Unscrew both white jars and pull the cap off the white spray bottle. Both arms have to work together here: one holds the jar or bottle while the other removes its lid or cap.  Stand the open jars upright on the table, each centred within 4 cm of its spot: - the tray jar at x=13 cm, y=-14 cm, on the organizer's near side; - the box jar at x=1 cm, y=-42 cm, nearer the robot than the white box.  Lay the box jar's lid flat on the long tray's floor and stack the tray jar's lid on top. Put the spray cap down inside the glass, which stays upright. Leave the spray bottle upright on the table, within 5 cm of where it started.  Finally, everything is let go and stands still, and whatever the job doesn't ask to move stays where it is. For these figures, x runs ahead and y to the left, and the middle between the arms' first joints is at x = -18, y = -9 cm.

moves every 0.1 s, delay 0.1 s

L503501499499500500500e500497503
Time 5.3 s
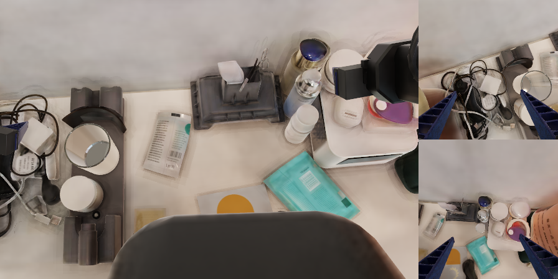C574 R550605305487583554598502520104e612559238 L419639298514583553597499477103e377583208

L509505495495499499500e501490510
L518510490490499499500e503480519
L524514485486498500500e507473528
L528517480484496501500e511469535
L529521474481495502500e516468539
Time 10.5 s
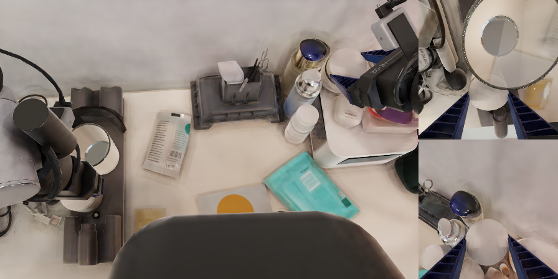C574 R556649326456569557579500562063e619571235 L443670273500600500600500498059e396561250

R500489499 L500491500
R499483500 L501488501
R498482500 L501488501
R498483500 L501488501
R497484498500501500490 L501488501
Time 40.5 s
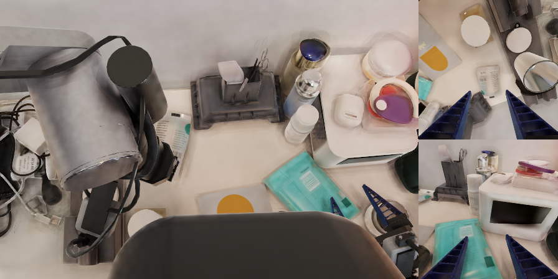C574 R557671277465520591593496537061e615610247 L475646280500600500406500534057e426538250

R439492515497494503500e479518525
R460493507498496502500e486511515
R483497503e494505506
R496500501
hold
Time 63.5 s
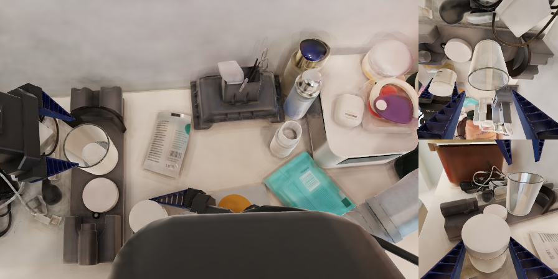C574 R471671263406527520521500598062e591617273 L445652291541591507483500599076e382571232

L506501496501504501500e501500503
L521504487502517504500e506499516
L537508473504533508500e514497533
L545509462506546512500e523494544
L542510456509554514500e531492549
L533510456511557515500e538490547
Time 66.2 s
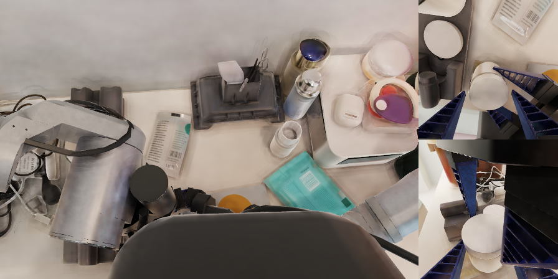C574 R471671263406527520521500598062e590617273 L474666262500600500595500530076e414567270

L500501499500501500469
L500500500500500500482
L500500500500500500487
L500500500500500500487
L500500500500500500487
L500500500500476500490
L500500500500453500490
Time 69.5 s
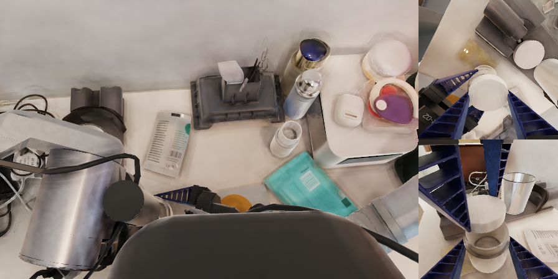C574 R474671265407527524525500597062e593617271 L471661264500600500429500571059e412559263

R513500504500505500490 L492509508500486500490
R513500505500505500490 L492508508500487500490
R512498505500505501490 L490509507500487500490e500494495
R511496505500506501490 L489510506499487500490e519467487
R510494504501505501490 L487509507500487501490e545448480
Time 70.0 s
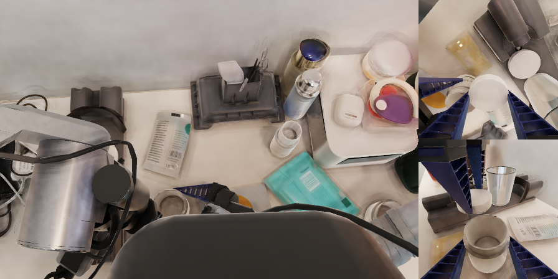C574 R481673269410528534535500594062e598617267 L468665267501600500414501552059e412557261

R509492504501505502490 L485507508501488501490
R513499506500506500490 L484505510502489502490
R513500505499506500490e502497499 L486506506500490501490
R513500505500505500490e501496501 L486505507500491501490e519491495
R512500505500505500490 L486505504500492500490e514493496
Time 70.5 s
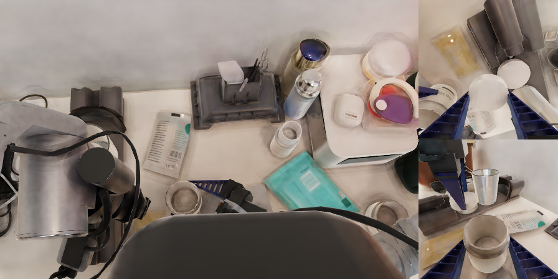C574 R487671272414527543545500589062e600617265 L462669270500600500406500534059e429541255

R513500505500505500490 L485504504501493501490
R513500504500505500490 L485504501500494500490
R513500505500506500490e500497501 L486504501500495500490
R512500505500506500490e498497503 L487504501500494500490e511496498
R511500504500505500490 L487505501500495500490e515497500
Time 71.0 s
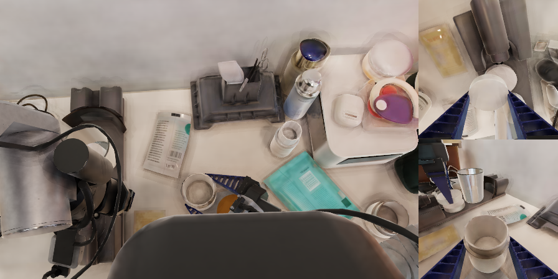C574 R494671276419527552554500584062e602616264 L455671272500600500403500523059e432539254

R512500504499505500490 L486506502500495501490
R514500505499505500490 L490509502500497501490
R513500505500506500490e500497502 L494512503
R513500505500506500490e497498504 L496511501
R511499504500505500490 L498508500
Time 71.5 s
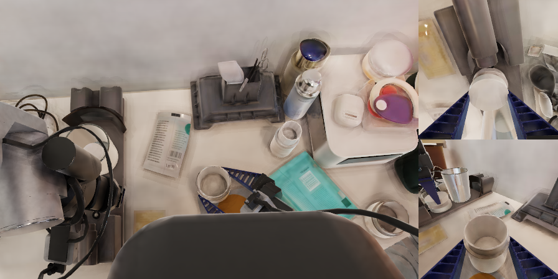C574 R500671279425527560562500578062e603615263 L450675273500600501402500518059e440540257

R512499506500505500490 L499505500
R513500506500505500490 L500504500
R513501507500506500490 L501502499500500500514
R512502508500506500490e496499505 L501501499500500500514
R510502509500505500490e495498507 L500501499500500500511
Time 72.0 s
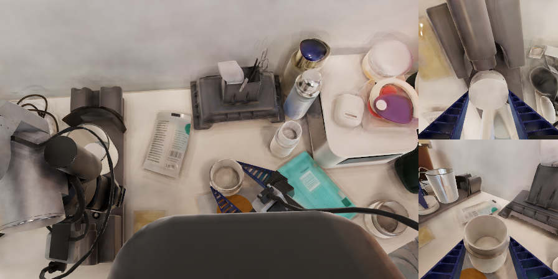C574 R506671283431527567570500572062e604615262 L450677273500600500402500518066e442541259

R507503509500504499490
R506504511499505499490
R504503513499504500490 L500497499
R503504513500503500490 L500495499
R502504509 L501495499
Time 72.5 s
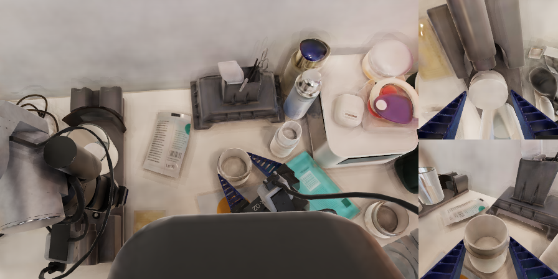C574 R510673289437528572575501566062e602614264 L450677273500600500402500517072e441541258

R500505504500501500490e493502506 L501496498e504496495
R500506501e493503506 L501495498e505495494
R500507500 L499494499
R500504500 L499493498
R500503499 L500493498
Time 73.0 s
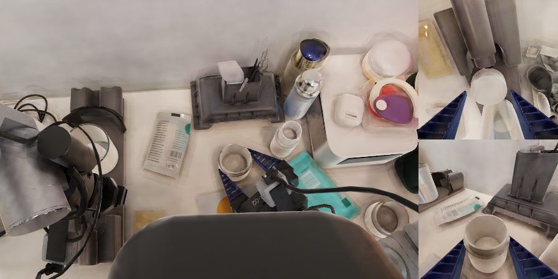C574 R510676291438528573576500565062e600615266 L450674273500600500402500517072e440539255

R500502499500500500514 L501494498
R500501499500500500512 L501494498
R500501499500500500509 L501493498
L501493498e498495492
L501495498e500496494
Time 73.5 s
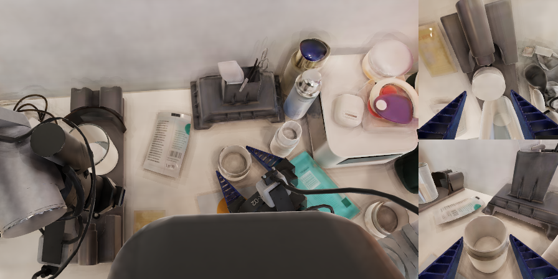C574 R510676291438528573576500565073e600615266 L450671272500600500402500517072e435537252

L500496499
R501495498501500500500 L500495499
R502490498502500501500 L501494499
R502489497 L501494499
R502490497501500501500 L500495498
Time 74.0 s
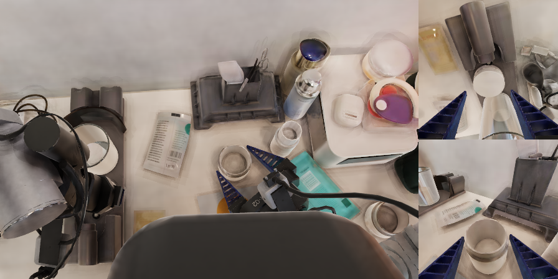C574 R510673290438526574576500565073e600615265 L450668272500600500402500517072e434536249

R502490498502500502500 L500495498
R502492499 L500495498
R502495498 L501497499
R501494498501500501500 L501497499
R501494499 L500497499
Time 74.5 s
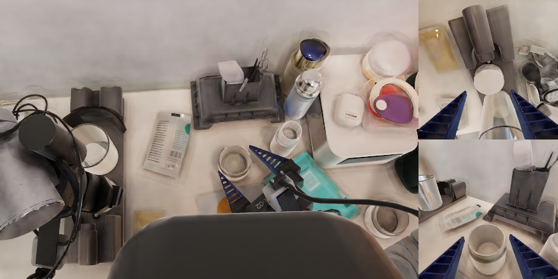C574 R511669290437523574576500565073e602614265 L450666271500600500402500517072e431535247

R502495499501500501500e498498503 L501497500
R502495498e498498503 L501497499
R500495498 L501497500
R500495499501500500500 L500497500
R501495500 L500498500
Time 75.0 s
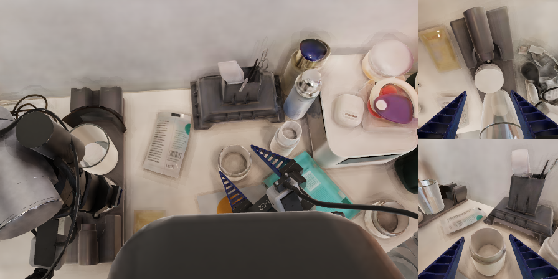C574 R511667289437521575576500565073e602613265 L450665271500600500402500517072e430535246

R501496499 L501498500
R501497499501500501500 L501498499
R501496499 L501498500
R502498499 L500498499
R501497499 L500498499
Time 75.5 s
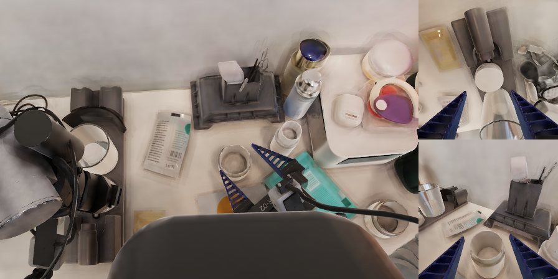C574 R511665289437519575576500565073e602613265 L450664271500600500402500517072e429534245

R501496499501500500500 L500498500
R501496499 L500498499
R501497499 L501498500
R501497499501500501500 L501498500
R501497500
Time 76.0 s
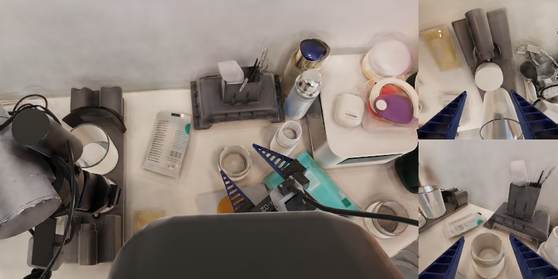C574 R511663288436518575576500565073e603612264 L450663271500600500402500517072e428534244

hold
hold
hold
hold
hold
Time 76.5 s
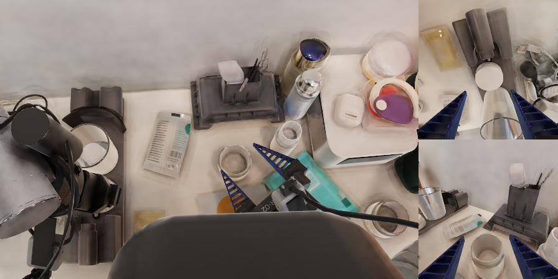C574 R512662289436517575576500565073e603612264 L450663271500600500402500517072e428534244

hold
hold
hold
hold
hold
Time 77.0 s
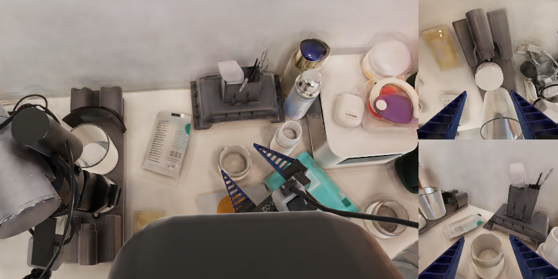C574 R512662289436517575576500565073e603612264 L450663271500600500402500517072e428534244

hold
hold
hold
hold
hold
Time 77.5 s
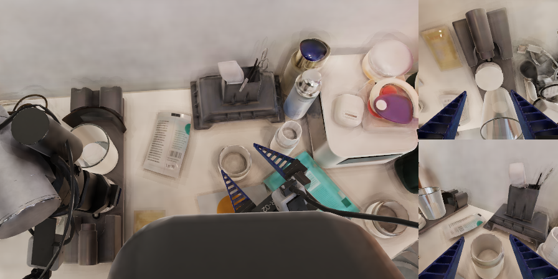C574 R512662289436517575576500565073e603612264 L450663271500600500402500517072e428534244

done
